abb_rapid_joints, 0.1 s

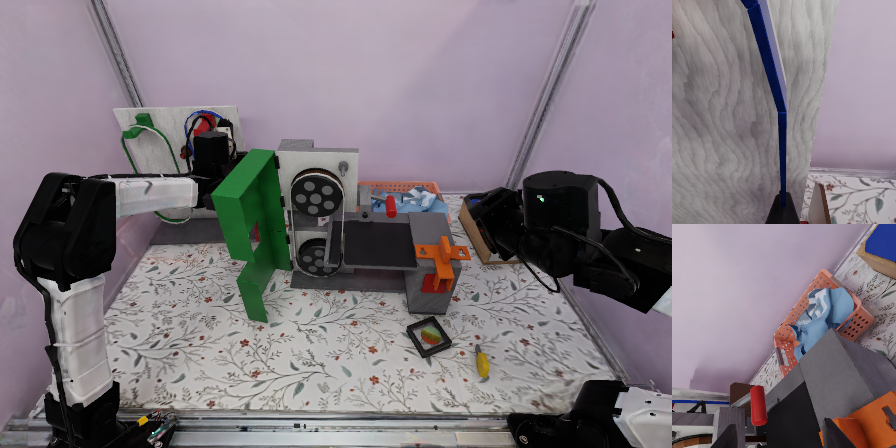R joints 45 55 51 -19 30 71, 285 -244 295, 93 18 -31, -17 -56 -81, 49. L joints -16 116 87 15 -19 -5, 595 276 234, 97 3 -22, 4 -100 1, 2. Camera -174 6 647, 77 1 -64, 0 -100 -1
T_ROB_R: MoveAbsJ [45.1,55.0,51.0,-19.5,30.2,71.0], vmax, fine, tool0;
T_ROB_R: g_MoveTo 49.3;
T_ROB_L: MoveAbsJ [-16.1,116.4,86.7,14.8,-19.4,-5.0], vmax, fine, tool0;
T_ROB_L: g_MoveTo 2.0;

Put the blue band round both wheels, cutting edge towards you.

T_ROB_R: g_MoveTo 49.2;
T_ROB_L: MoveAbsJ [-16.8,114.1,87.1,13.9,-20.5,-6.2], vmax, fine, tool0;
T_ROB_L: g_MoveTo 0.0;
